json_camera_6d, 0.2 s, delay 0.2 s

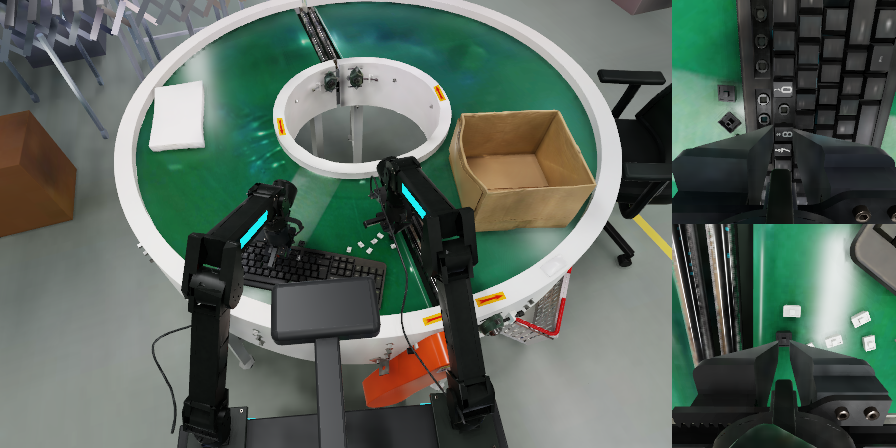R 155 22 1112, 3 57 82, -95 28 -16, 10. L -136 77 1076, 3 54 84, -19 83 -52, 15. Camera 961, -3 -57 -82
{"right": {"position": [0.155, 0.022, 1.112], "rotation": [0.326, 0.774, -0.543, -0.945, 0.282, -0.164], "gripper": 0.010}, "left": {"position": [-0.136, 0.077, 1.076], "rotation": [0.982, 0.146, -0.124, -0.190, 0.831, -0.524], "gripper": 0.015}}

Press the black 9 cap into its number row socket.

{"right": {"position": [0.155, 0.026, 1.119], "rotation": [0.331, 0.772, -0.543, -0.943, 0.286, -0.168], "gripper": 0.009}, "left": {"position": [-0.136, 0.077, 1.078], "rotation": [0.981, 0.146, -0.124, -0.190, 0.832, -0.521], "gripper": 0.000}}
